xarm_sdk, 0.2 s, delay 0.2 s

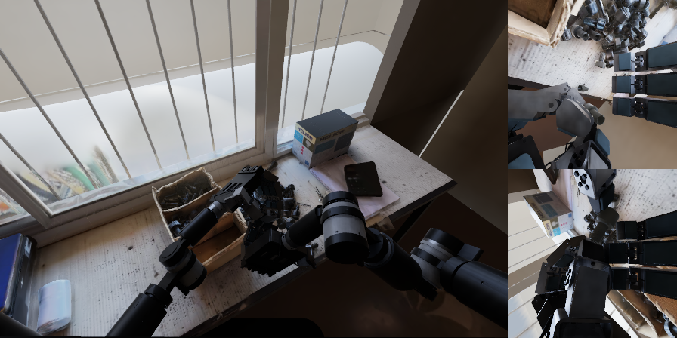R 426 -78 158, 98 -16 -9, -11 -91 39, 12, tips -113 -69 128, -102 -102 121, -64 -102 118, -43 -121 112. L 449 -64 198, -36 -60 -71, 93 -17 -33, 36, tips -112 67 130, -104 107 130, -80 126 130, -57 145 123. Base. Camera 40 1 779, 71 0 -71, 0 -100 0
right.set_servo_cartesian([426.1, -77.7, 158.1, 103.6, -66.2, 68.1])
right.set_gripper_position(88)
right.move_thumb(-112.6, -68.8, 127.9)
right.move_index(-101.8, -101.7, 121.3)
right.move_middle(-63.8, -101.6, 117.7)
right.move_ring(-42.8, -121.5, 112.0)
left.set_servo_cartesian([448.9, -64.4, 198.4, -155.2, 38.5, 95.5])
left.set_gripper_position(266)
left.move_thumb(-112.2, 66.7, 129.9)
left.move_index(-103.5, 106.5, 130.1)
left.move_middle(-80.5, 126.3, 130.1)
left.move_ring(-57.2, 144.7, 123.1)
base.move(0.0, 0.0, 0.0)

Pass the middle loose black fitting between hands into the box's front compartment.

right.set_servo_cartesian([426.2, -77.8, 158.1, 103.6, -66.3, 68.0])
right.set_gripper_position(78)
right.move_thumb(-113.3, -68.7, 127.8)
right.move_index(-102.1, -102.2, 122.0)
right.move_middle(-64.0, -101.9, 117.8)
right.move_ring(-42.8, -121.5, 112.1)
left.set_servo_cartesian([448.4, -66.1, 194.1, -156.2, 38.6, 96.6])
left.set_gripper_position(258)
left.move_thumb(-112.1, 66.6, 130.0)
left.move_index(-103.4, 106.3, 130.1)
left.move_middle(-80.3, 126.1, 130.1)
base.move(-0.1, 0.0, 0.0)
